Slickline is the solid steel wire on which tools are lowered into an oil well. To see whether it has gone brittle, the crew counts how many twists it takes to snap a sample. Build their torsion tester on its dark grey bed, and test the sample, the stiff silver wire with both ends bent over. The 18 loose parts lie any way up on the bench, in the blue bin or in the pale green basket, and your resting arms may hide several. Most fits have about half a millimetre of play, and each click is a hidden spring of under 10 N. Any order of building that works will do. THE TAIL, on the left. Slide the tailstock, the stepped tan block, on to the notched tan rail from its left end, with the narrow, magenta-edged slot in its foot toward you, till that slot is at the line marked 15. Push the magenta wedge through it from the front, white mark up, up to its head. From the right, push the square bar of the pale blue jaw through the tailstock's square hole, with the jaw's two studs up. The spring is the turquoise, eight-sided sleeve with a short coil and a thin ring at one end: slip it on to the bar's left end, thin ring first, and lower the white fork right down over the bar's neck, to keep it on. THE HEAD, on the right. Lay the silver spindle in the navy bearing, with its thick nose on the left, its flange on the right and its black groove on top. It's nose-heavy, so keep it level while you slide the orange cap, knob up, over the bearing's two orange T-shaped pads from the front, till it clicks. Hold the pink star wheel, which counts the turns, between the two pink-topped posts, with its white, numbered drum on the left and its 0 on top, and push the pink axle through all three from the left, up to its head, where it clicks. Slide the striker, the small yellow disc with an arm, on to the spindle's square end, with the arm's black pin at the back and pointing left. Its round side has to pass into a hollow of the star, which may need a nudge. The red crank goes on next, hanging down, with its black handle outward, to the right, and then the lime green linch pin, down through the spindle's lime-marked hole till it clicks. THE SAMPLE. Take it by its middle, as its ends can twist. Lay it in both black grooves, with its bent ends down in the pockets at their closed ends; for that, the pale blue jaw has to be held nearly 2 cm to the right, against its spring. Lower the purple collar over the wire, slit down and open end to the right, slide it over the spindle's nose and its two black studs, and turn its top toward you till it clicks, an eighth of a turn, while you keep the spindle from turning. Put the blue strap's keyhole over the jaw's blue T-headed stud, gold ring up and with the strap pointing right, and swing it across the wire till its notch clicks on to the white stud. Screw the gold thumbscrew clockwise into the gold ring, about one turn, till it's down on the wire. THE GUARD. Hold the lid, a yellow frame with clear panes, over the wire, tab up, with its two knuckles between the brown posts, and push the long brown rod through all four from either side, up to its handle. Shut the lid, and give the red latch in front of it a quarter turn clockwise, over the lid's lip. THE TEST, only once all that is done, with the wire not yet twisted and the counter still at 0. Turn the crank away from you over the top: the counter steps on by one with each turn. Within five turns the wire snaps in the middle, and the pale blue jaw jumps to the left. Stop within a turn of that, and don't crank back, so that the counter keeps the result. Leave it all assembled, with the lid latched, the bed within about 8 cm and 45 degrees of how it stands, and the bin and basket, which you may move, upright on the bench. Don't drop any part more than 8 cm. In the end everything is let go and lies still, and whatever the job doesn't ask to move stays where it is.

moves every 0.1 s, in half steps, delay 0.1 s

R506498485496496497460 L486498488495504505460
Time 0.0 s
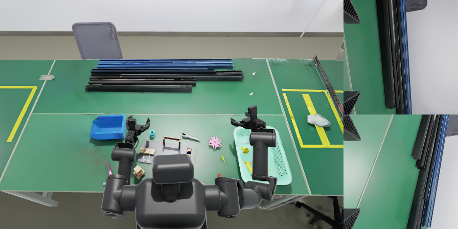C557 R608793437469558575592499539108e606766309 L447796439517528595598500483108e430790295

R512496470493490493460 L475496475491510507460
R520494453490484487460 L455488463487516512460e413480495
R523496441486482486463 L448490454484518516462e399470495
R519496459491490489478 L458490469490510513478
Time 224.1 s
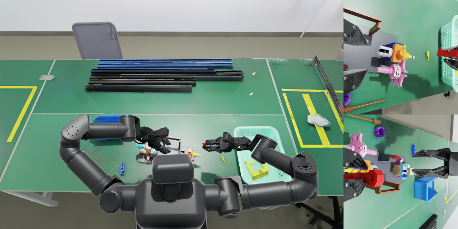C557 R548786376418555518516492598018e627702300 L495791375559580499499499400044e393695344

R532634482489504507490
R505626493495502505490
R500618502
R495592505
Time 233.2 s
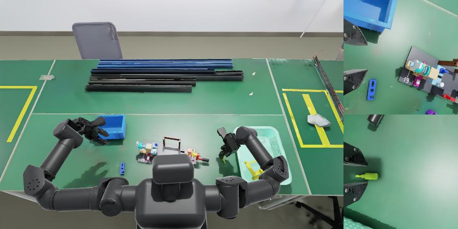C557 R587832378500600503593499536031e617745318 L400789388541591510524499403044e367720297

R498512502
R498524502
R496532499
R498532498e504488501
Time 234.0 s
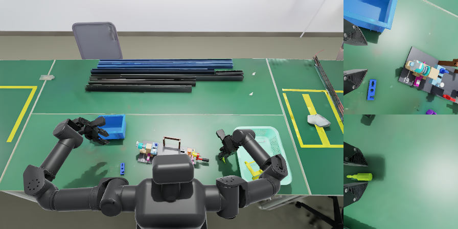C557 R587839379500600503593499536031e617745319 L400789388541591510524499403044e367720297

R500514500e504490503
R500518498e504488503
R506508499
R502504500
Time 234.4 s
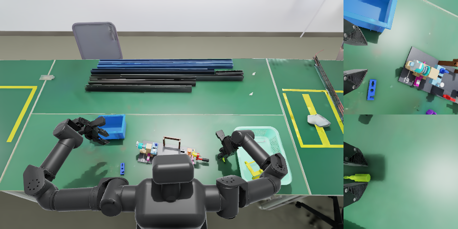C557 R587842379500600503593499536031e617744320 L400789388541591510524499403044e367720297

R502504500
R502506500
R500506498
R500504498500500500469e504488501
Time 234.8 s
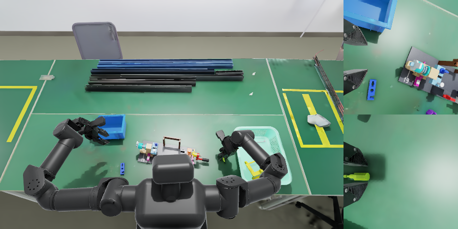C557 R587842379500600503593499536031e617743320 L400789388541591510524499403044e367720297

R500504498500500500469e504488501
R502500500500500500478
R500500500500500500488
R499502496500500500488
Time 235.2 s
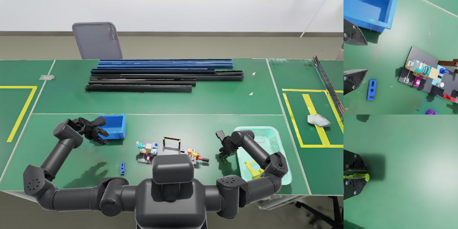C557 R587843379500600503593499536013e617742320 L400789388541591510524499403044e367720297

R499502496500500500488
hold
hold
hold
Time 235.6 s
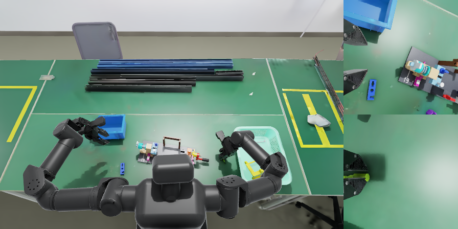C557 R587843379500600503593499536013e617742320 L400789388541591510524499403044e367720297

hold
R500480502
R500462502
R490442503511498505490
R478432503522496511490
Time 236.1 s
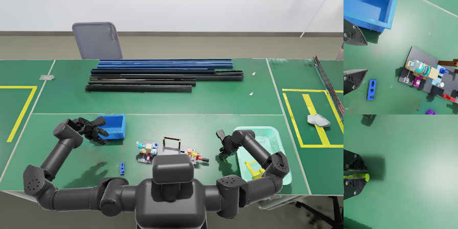C557 R586838379499600504593499536013e619739318 L400789388541591510524499403044e367720297

R465440494535494518490
R452452488543492523490
R451464476541490523490
R454472472537490521490
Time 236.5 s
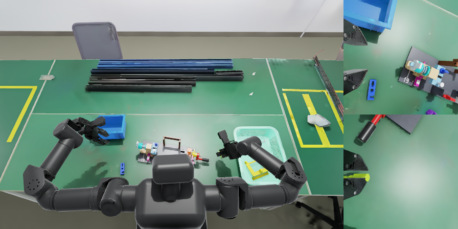C557 R577825381484593532592502540013e627725304 L400789388541591510524499403044e367720297

R456478469537490519490
R454478470535492520490
R452478470535492522490
R448476474539492523490
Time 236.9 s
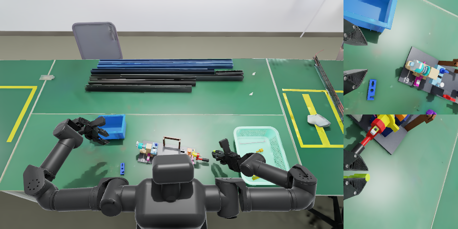C557 R568817380468576557589502546013e629713294 L400789388541591510524499403044e367720297

R448478472540492525490
R448478474542492527490
R451480478540492525490
R453484480535494524490
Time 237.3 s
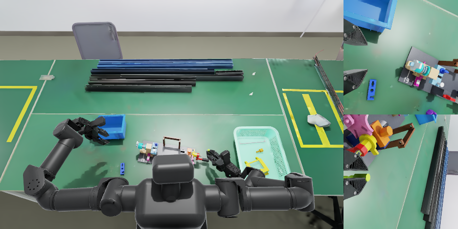C557 R556809378452546575585501553013e629718293 L400789388541591510524499403044e367720297

R460486487531494520490
R464488488528494517490
R473494493524496513490
R475502493518498512490
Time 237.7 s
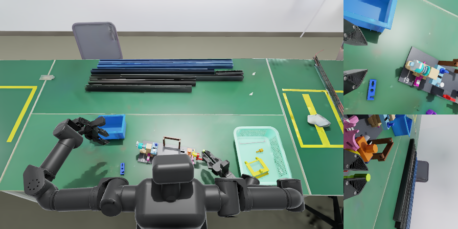C557 R548804376444520580582500557013e627732294 L400789388541591510524499403044e367720297

R483516496511498507490
R487526496506498503490
R494518497
R498508498
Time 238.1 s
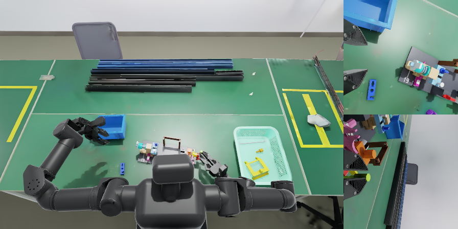C557 R544806375442511581581499559013e625741295 L400789388541591510524499403044e367720297

hold
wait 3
R498506500
R498510502496498501490
R498510500
